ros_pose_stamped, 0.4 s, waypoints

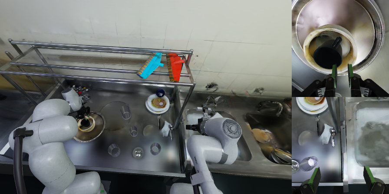R 348 -351 398, 48 1 -88, 1 -100 0, 88. L 527 518 140, -2 -7 -100, 86 -50 2, 25. Camera -40 -49 1096, 67 3 -74, 6 -100 2
right_pose: {position: {x: 0.3482, y: -0.3514, z: 0.3978}, orientation: {x: -0.969, y: -0.003, z: -0.247, w: 0.003}}
right_gripper: {position: 0.0876}
left_pose: {position: {x: 0.5266, y: 0.5183, z: 0.1403}, orientation: {x: 0.867, y: 0.498, z: -0.025, w: 0.027}}
left_gripper: {position: 0.0250}

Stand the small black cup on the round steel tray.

left_pose: {position: {x: 0.5282, y: 0.5261, z: 0.0895}, orientation: {x: 0.865, y: 0.499, z: -0.026, w: 0.032}}
left_gripper: {position: 0.0246}
